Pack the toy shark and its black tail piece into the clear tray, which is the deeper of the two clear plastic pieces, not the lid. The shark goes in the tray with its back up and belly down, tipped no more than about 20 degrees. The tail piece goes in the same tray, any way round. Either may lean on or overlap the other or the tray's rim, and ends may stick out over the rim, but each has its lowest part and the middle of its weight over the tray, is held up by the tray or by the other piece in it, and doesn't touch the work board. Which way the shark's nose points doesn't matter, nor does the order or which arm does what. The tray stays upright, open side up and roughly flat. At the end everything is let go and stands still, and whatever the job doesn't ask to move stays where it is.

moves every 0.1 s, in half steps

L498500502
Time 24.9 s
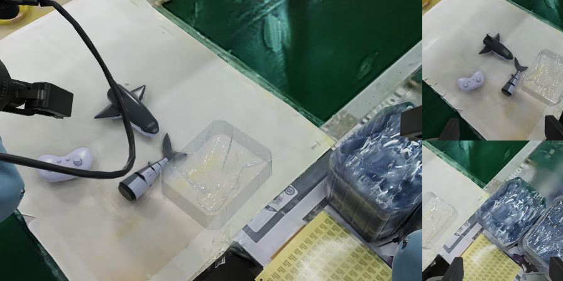C556 R571621333504588547600500491087 L444620342504588548600500491088

L495502509498506502500
L491502520497514507500
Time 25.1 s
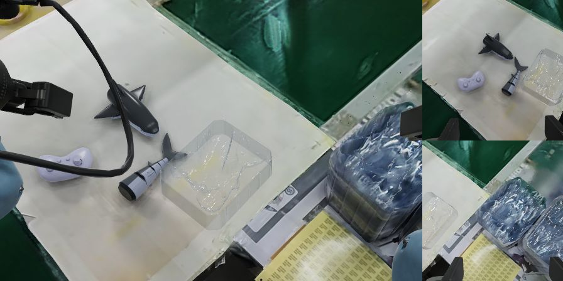C556 R571621333504588547600500491087 L444620343505588547599501489088

L485504531496524511500
L481506542494532513500
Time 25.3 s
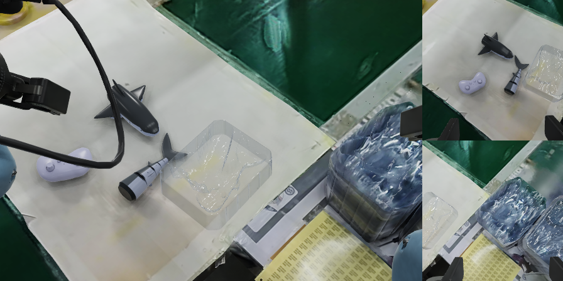C556 R571621333504588547600500491087 L442621346505589546598504481088

L476512553494538515500
L476516563493546517500
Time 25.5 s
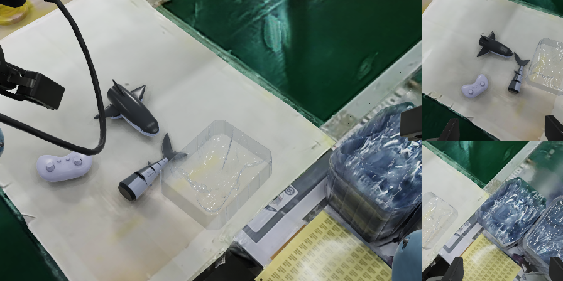C556 R571621333504588547600500491087 L440622351507590543594508468088

L474524573493550519500
L475530583491556522500
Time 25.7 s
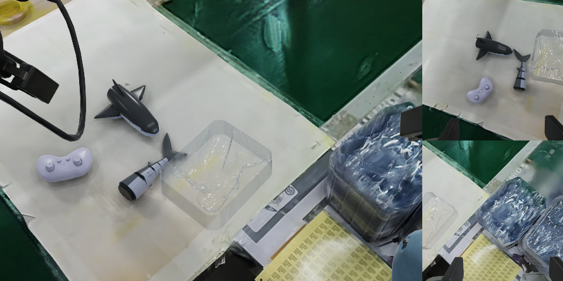C556 R571621333504588547600500491087 L438624358508592539587513453088

L475540591491560522500
L480550599489566522500
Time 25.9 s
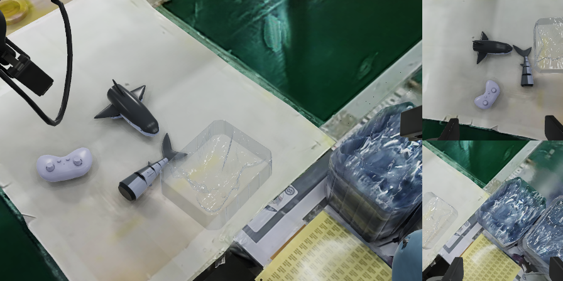C556 R571621333504588547600500491087 L436628366509593535575517436088

L483562604489568522500
L487572607489570522500
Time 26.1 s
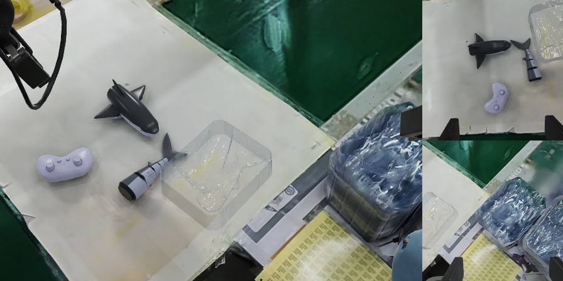C556 R571621333504588547600500491087 L434634376509595529558519421088

L492582611489572522500
L500592611489574520500
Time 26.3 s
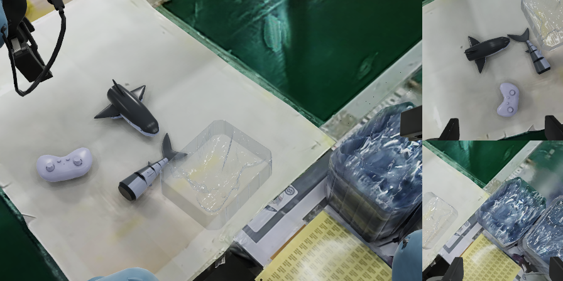C556 R571621333504588547600500491087 L433642386509597524537519409088

L508600610489576520500
L514608607491574518500
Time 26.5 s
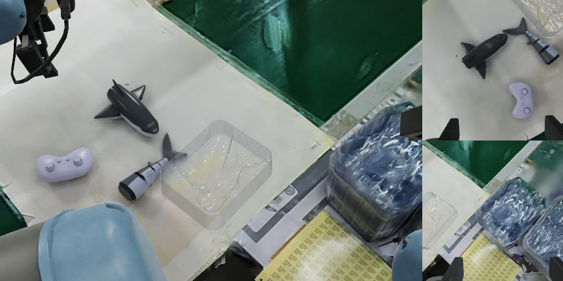C556 R571621333504588547600500491087 L434651396508598518513517402088

L519614602490574516500
L524618595490570514500
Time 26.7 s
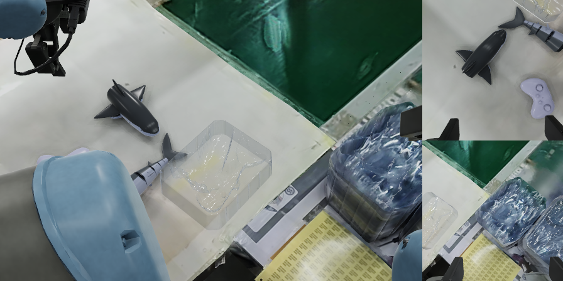C556 R571621333504588547600500491087 L436662405507599514489514402088

L528620587490568514500
L531620580490564512500
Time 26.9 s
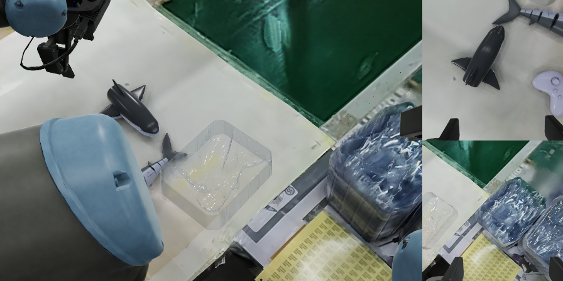C556 R571621333504588547600500491087 L439673413505599509468510406088

L534616569489560510500
L532608562491556510500
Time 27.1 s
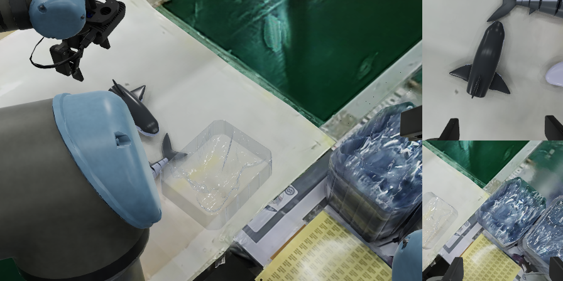C556 R571621333504588547600500491087 L442684419504600505450506413088

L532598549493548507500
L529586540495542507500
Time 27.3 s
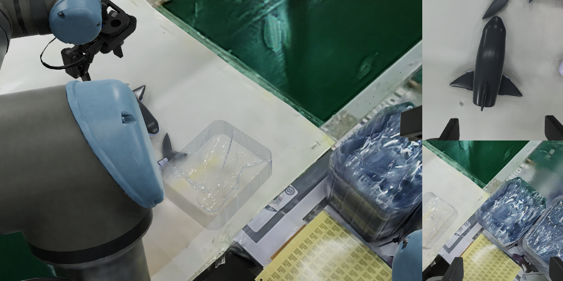C556 R571621333504588547600500491087 L445693423502600502438503422088

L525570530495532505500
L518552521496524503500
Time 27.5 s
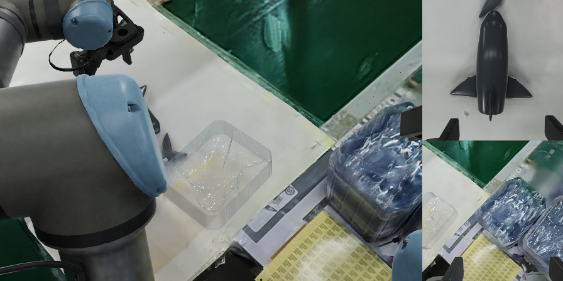C556 R571621333504588547600500491087 L447699426501600501430501429088

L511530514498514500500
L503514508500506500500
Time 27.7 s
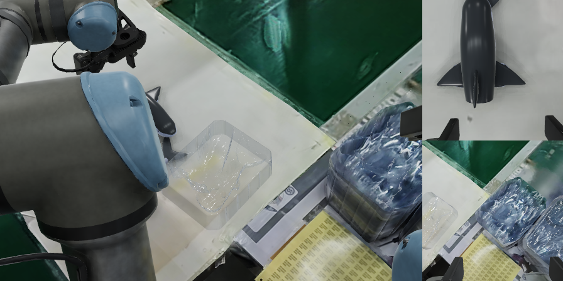C556 R571621333504588547600500491087 L448701426501600500427500431088

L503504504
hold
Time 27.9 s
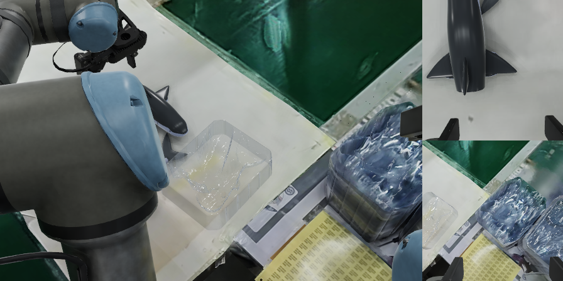C556 R571621333504588547600500491087 L448701427500600500427500432088

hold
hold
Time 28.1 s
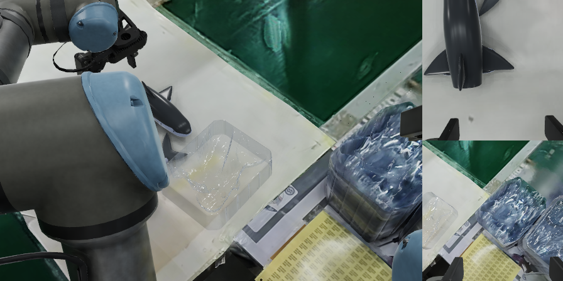C556 R571621333504588547600500491087 L448701427500600500427500432088

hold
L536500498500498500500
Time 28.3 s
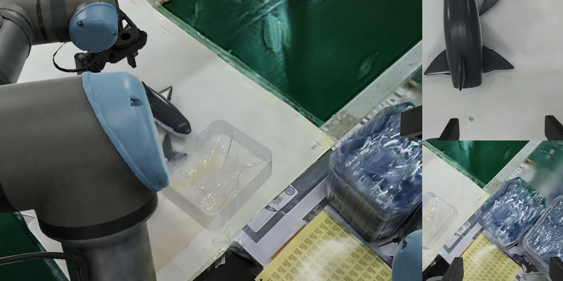C556 R571621333504588547600500491087 L448701427500600500427500431088

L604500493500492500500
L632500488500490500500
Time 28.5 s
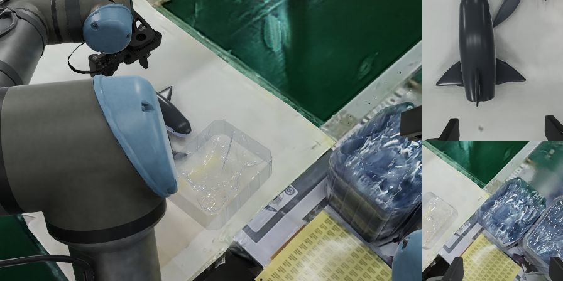C556 R571621333504588547600500491087 L459702426500600500429500430088

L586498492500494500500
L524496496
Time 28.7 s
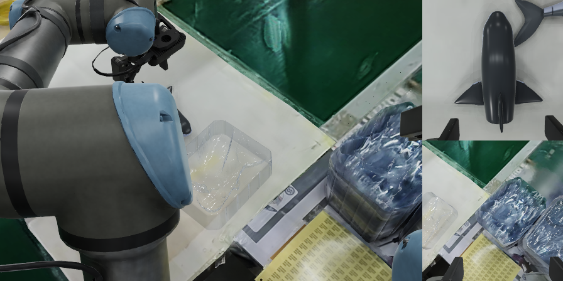C556 R571621333504588547600500491087 L466702425500600500430500428088

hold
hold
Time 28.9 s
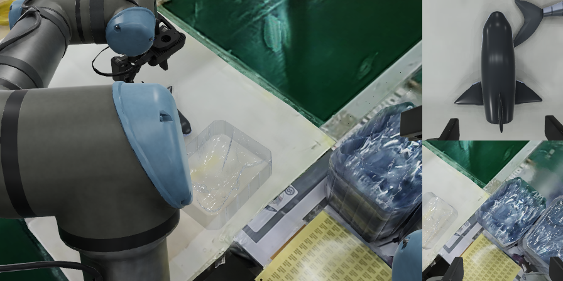C556 R571621333504588547600500491087 L466702425500600500430500429088

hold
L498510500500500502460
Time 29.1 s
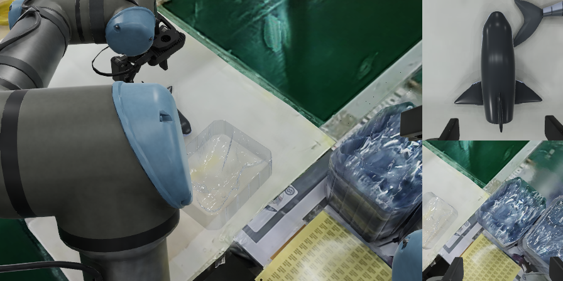C556 R571621333504588547600500491087 L466702425500600500430500428087

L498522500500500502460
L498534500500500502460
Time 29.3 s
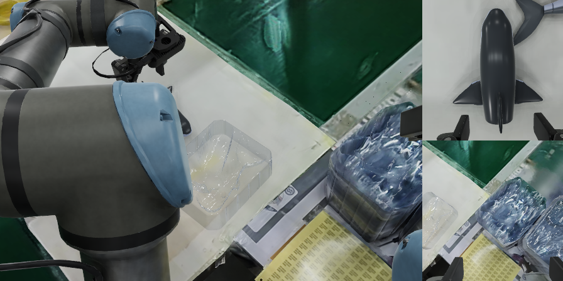C556 R571621333504588547600500491087 L465704425500600500430500428061

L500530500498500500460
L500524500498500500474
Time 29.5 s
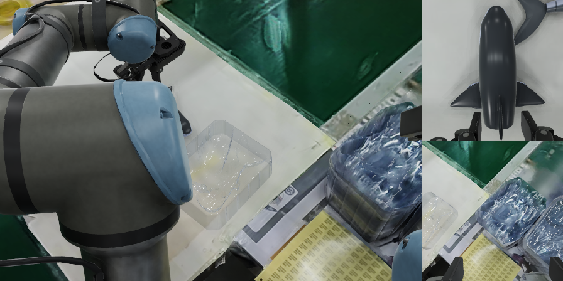C556 R571621333504588547600500491087 L465706425499600500430499428037

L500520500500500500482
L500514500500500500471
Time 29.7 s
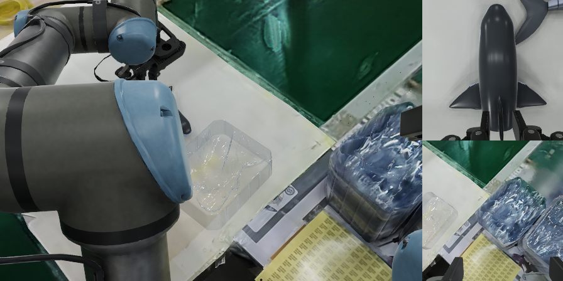C556 R571621333504588547600500491087 L465708425499600500430499428026

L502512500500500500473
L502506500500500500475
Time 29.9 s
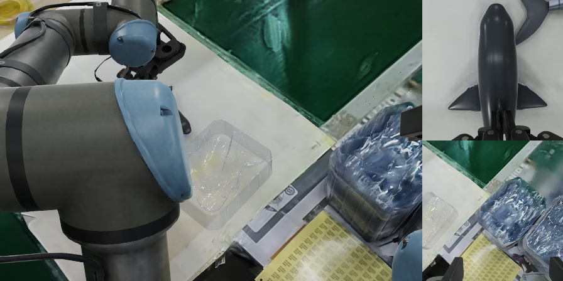C556 R571621333504588547600500491087 L465708425499600500430499428007

L500504502500500500492
L500502500
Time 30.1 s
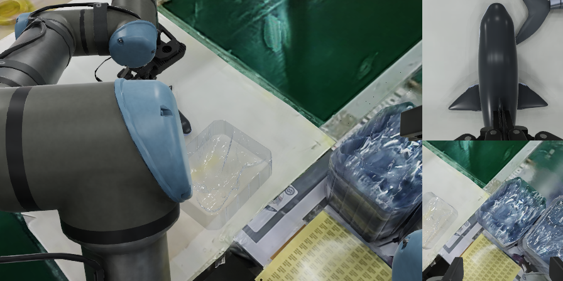C556 R571621333504588547600500491087 L465708426499600500430500428005

L502502498
hold
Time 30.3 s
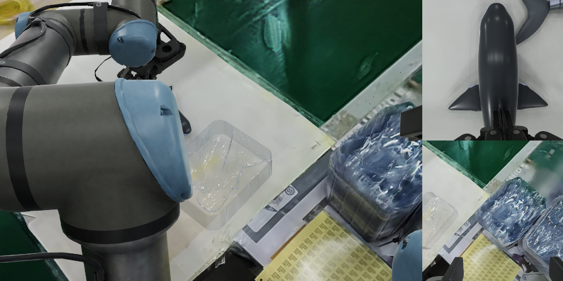C556 R571621333504588547600500491087 L465708426499600500430499428005

hold
L500490500
L500478500
L500466500
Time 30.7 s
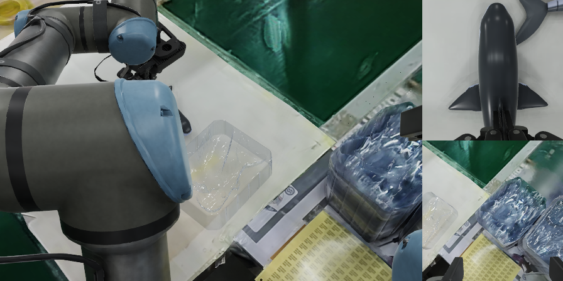C556 R571621333504588547600500491087 L465707425499600499430499428005

L500462502
L500462502
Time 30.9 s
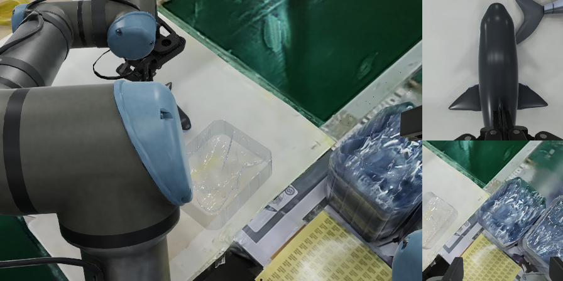C556 R571621333504588547600500491087 L465704425499600499430499428005

L500462502
L500470502
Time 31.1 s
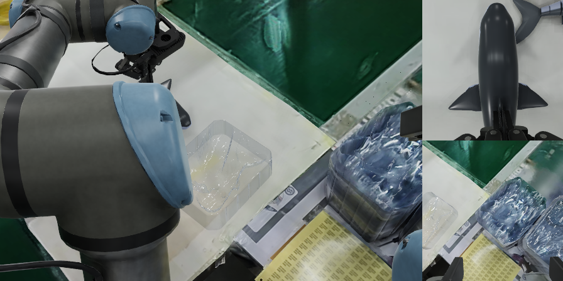C556 R571621333504588547600500491087 L465701425499600499430499428005

L500472502
L500470502
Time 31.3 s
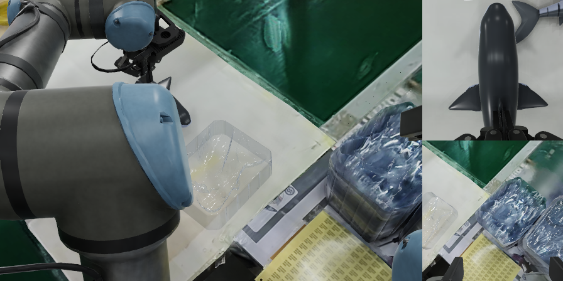C556 R571621333504588547600500491087 L465699425499600499430499428005

L500462502
L500462502
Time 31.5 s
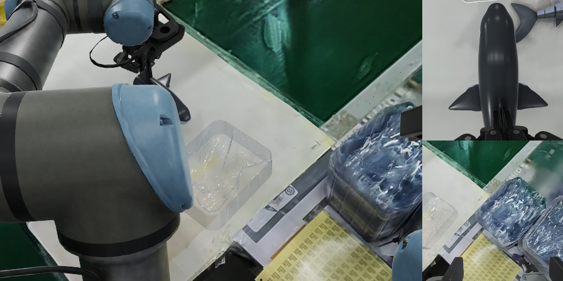C556 R571621333504588547600500491087 L465696425499600499430499428005

L500462502
L500462502
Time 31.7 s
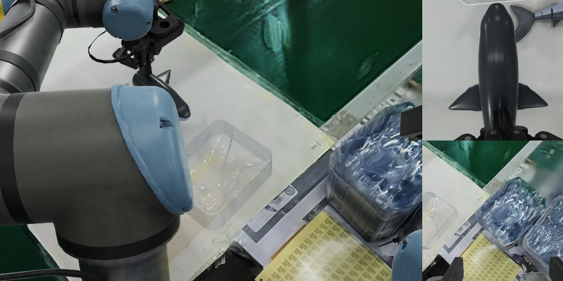C556 R571621333504588547600500491087 L465693425499600499430499428005

L500470502
L500482502502462500496
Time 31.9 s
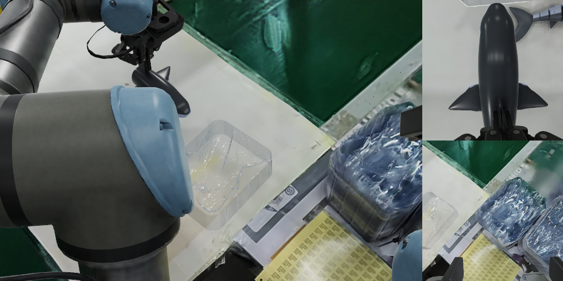C556 R571621333504588547600500491087 L465691425499600499432499427005

L500492502502424500496
L500496502500396500496
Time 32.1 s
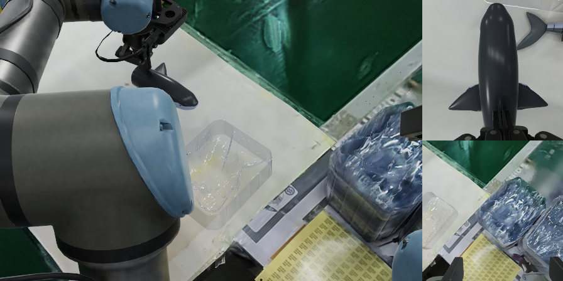C556 R571621333504588547600500491087 L465690425500600500454500411005

L500496500500398500496
L500498500500398500496
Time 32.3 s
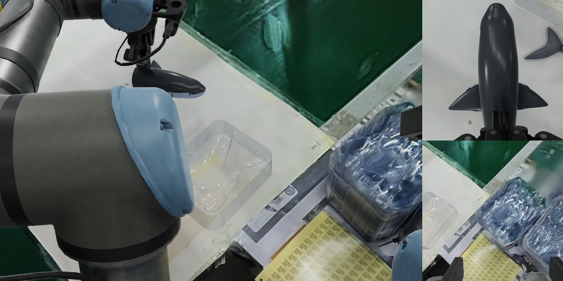C556 R571621333504588547600500491087 L465690425500600499486499401005

L500498500500396500496
L502498500500434500496
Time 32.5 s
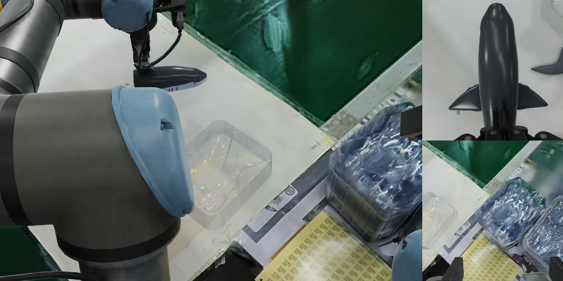C556 R571621333504588547600500491087 L465690425500600499517499401005

L500498502500472500496
hold
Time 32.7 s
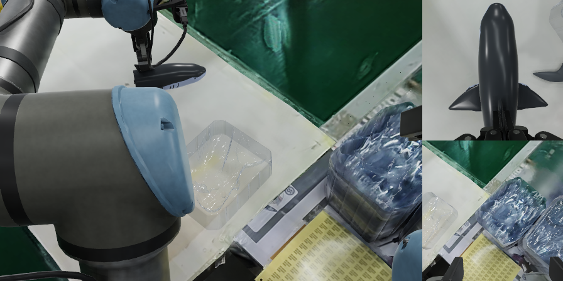C556 R571621333504588547600500491087 L465690425500600499522499403005

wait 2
L504500497500498500496
L512498486500492498496
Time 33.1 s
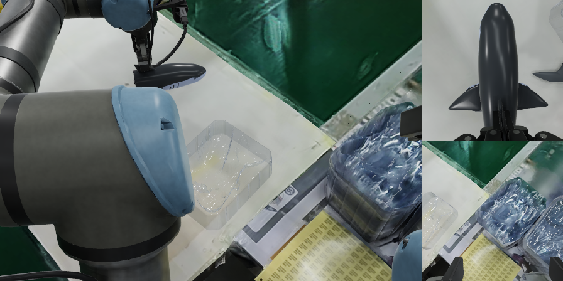C556 R571621333504588547600500491087 L466690425500600499523499403005

L527496469500480498496
L541492451499470496496
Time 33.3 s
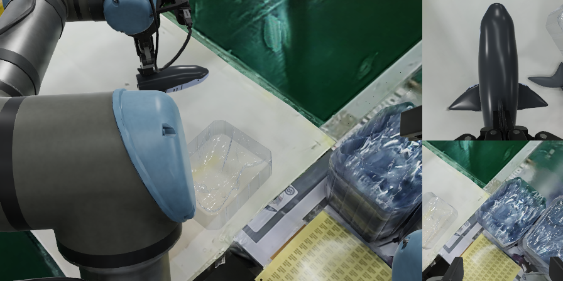C556 R571621333504588547600500491087 L468690422501600499530499405005

L550490437497462496496
L556492422497456494496
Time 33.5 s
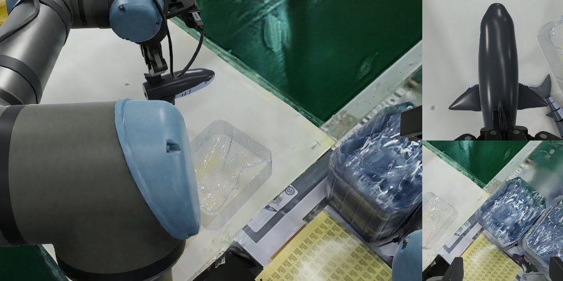C556 R571621333504588547600500491087 L473690416503600498542497409005

L563492413497450494496
L565494404495446495496
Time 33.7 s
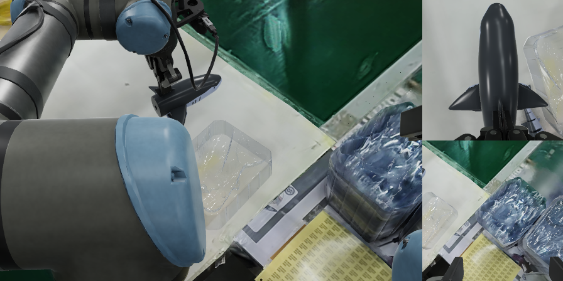C556 R571621333504588547600500491087 L479689407505600497556495417005

L565496400495444495496
L560498397493444495496
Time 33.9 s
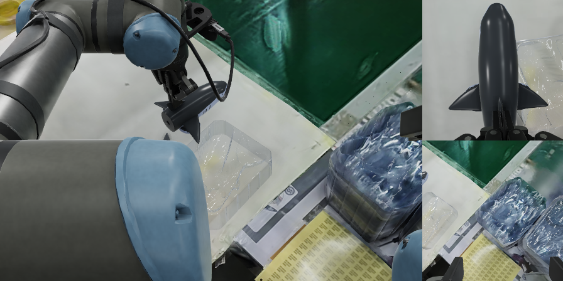C556 R571621333504588547600500491087 L484689398507600496570493429005

L556500397493446497496
L549500405493452497496
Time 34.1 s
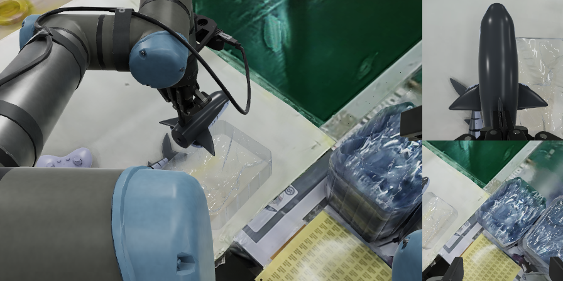C556 R571621333504588547600500491087 L489689389508600495581490442005

L542504412494458499496
L532504426494464499496
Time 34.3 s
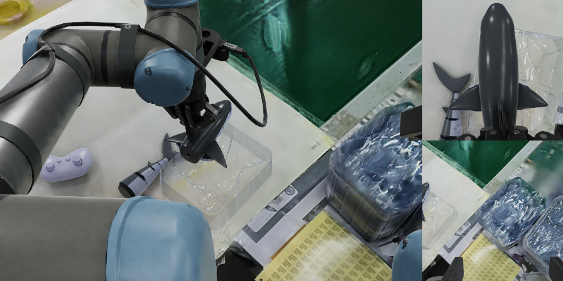C556 R571621333504588547600500491087 L493690381510599494588489453005

L525502443496472499496
L515500465498482498496
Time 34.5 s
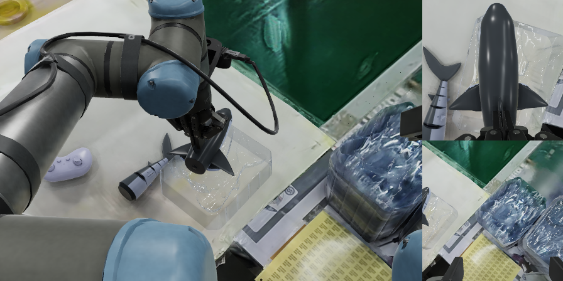C556 R571621333504588547600500491087 L495690376510599494591488461005

L508500485500492500496
L504500497
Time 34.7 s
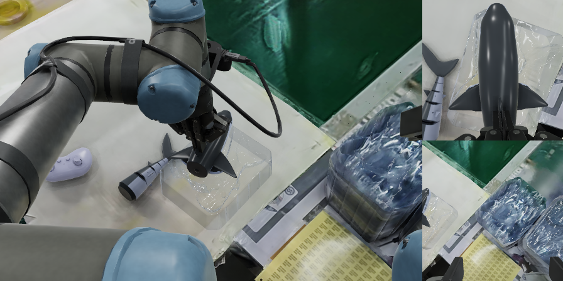C556 R571621333504588547600500491087 L495690375511599494592488463005

hold
hold
